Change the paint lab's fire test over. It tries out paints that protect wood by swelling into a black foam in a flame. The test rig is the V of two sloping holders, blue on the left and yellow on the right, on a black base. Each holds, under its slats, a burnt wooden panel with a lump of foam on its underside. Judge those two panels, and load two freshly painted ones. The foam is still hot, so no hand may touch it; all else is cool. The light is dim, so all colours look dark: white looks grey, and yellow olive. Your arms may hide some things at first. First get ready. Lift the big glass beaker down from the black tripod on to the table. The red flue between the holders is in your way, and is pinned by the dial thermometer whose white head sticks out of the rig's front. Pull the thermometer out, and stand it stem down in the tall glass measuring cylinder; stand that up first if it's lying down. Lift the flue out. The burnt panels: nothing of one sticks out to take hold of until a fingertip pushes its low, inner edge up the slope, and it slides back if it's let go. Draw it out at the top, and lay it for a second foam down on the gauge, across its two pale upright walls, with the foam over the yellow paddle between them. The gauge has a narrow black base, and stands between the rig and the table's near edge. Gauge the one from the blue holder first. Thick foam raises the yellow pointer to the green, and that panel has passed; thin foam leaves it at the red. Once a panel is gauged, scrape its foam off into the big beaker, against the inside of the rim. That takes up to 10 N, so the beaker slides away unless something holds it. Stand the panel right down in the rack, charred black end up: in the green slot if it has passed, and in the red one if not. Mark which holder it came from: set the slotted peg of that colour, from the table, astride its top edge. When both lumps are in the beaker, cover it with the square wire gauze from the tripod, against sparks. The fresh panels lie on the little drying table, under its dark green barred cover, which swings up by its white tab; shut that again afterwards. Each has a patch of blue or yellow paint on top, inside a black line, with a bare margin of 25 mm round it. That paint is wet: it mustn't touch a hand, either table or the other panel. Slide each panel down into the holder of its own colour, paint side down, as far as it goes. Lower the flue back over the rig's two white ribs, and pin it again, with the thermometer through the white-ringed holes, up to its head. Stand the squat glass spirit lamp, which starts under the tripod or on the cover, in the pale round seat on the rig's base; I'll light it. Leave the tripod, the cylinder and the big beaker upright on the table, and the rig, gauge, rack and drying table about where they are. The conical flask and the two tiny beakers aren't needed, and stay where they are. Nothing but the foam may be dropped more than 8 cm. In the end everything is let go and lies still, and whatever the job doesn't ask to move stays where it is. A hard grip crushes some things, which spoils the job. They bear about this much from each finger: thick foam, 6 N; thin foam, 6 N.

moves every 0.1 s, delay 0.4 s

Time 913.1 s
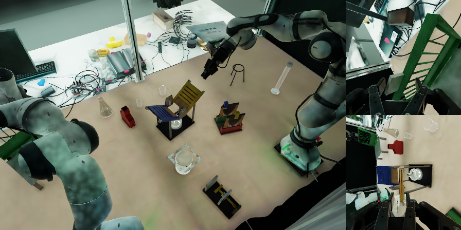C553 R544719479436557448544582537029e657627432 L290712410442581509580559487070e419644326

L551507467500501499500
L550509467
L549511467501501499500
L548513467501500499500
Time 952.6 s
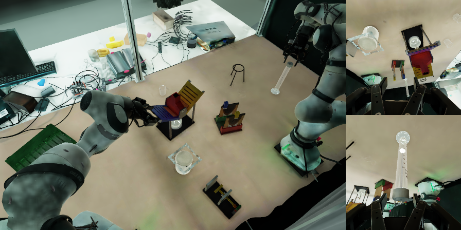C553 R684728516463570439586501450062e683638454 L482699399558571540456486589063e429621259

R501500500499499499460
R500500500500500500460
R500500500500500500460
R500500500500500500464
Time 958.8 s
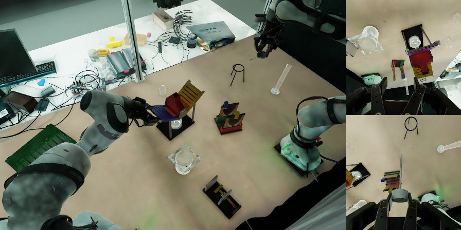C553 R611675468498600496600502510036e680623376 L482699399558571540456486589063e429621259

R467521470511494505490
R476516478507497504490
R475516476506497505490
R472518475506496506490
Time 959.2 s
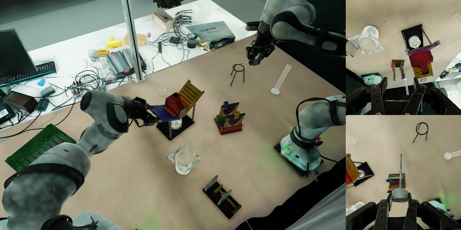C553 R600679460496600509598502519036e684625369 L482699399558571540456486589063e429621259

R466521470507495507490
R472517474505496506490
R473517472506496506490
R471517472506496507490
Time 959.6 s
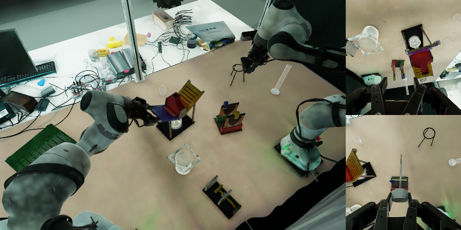C553 R594685453494598518597501526036e688629363 L482699399558571540456486589063e429621259

R467520469507495508490
R473516473505497506490
R473517472505496506490
R471517471505496506490
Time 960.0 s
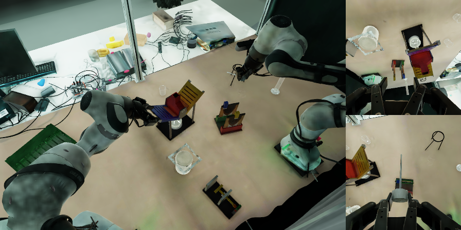C553 R587692447489596526595502532036e691631359 L482699399558571540456486589063e429621259

R466520468506495507490
R472516473504496506490
R472517472505496506490
R470518470505495506490
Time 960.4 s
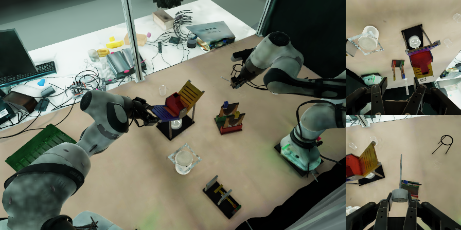C553 R580698440484593533592503538036e693634356 L482699399558571540456486589063e429621259

R466521466506495507490
R472517471504496506490
R471518470504496506490
R469518469504495506490
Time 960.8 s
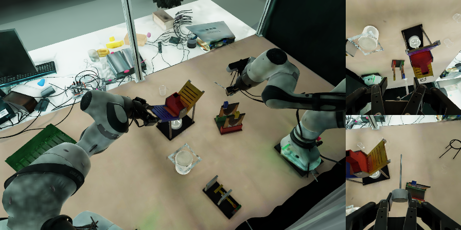C553 R572704434478589539589502545036e694635354 L482699399558571540456486589063e429621259

R465521465505494506490
R471518471502496505490
R469520471503496504490
R466521472503496505490
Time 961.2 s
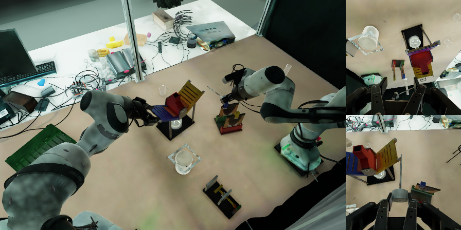C553 R566710427472584546586502551036e693637352 L482699399558571540456486589063e429621259

R463523470504495505490
R468520474503496504490
R470517475502497504490
R471513477501497504490
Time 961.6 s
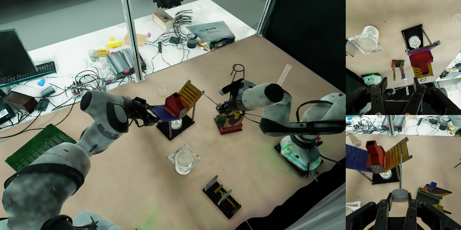C553 R559715419465579550583501556036e692638350 L482699399558571540456486589063e429621259

R472511478501498503490
R473509479500498503490
R475506481500498503490
R476503482500499503490
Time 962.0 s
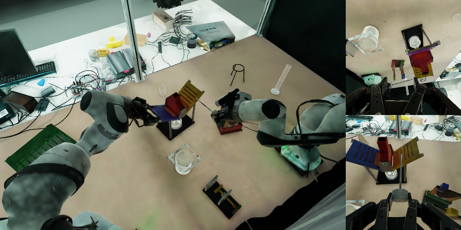C553 R553722413460574553579499561036e687640346 L482699399558571540456486589063e429621259

R477502483
R478501483499499502490
R478500484499499503490
R478501484500499503490
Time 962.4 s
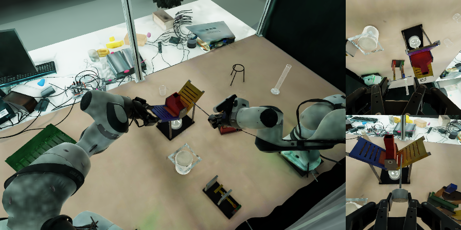C553 R550725410457572555577498564036e685642344 L482699399558571540456486589063e429621259

R480500485
R481498487
R483496489498501502490
R483495489498501502490
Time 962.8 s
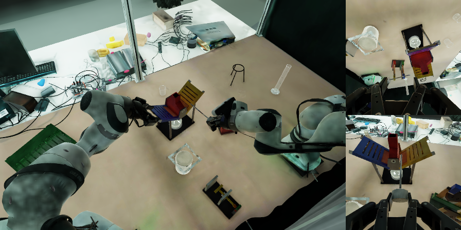C553 R548727408455571555576497565036e683643343 L482699399558571540456486589063e429621259

R484495489498501502490
R484495489498501502490
R487496491
R491498494
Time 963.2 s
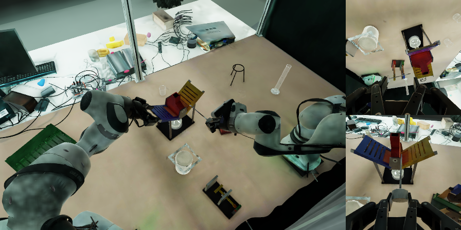C553 R547728407455570555575497566036e682643343 L482699399558571540456486589063e429621259

R496500497
R500502498
R503502499
R503502499
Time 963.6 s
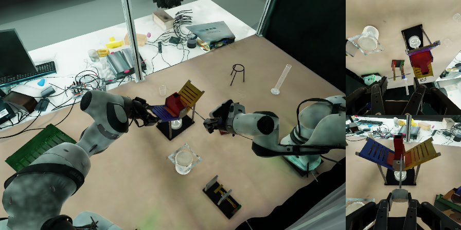C553 R543727405453569555576499566036e680643342 L482699399558571540456486589063e429621259

R502502499
R502501498
R501501498
R501501498
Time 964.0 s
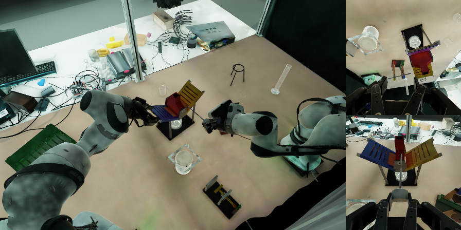C553 R542726405454570555576499565036e679644342 L482699399558571540456486589063e429621259

R501500498
hold
hold
hold
hold
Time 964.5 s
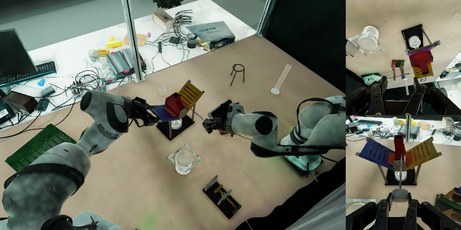C553 R543727405454570555576499565036e679644342 L482699399558571540456486589063e429621259

hold
hold
hold
hold
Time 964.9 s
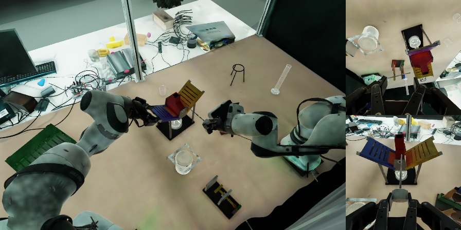C553 R543727404454570554576499565036e679643342 L482699399558571540456486589063e429621259

hold
hold
hold
R499512499
R497521498
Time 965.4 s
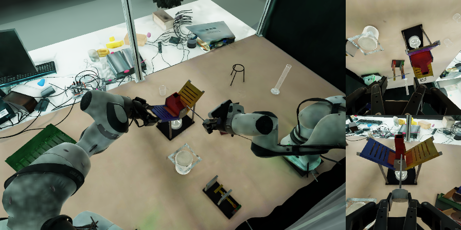C553 R543727404454570554576500565036e679643342 L482699399558571540456486589063e429621259

R496527498499500500490
R494528500
R491524501
R491520502
R491516501
R491514500
R491513499499499502490
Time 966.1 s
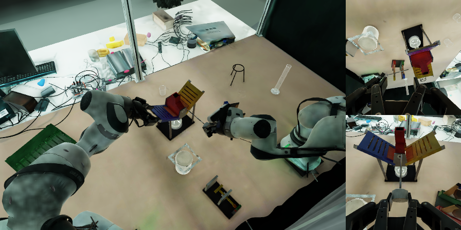C553 R543733403456572554576498565036e677643342 L482699399558571540456486589063e429621259

R491511499
R490508501
R488505503
R489504503
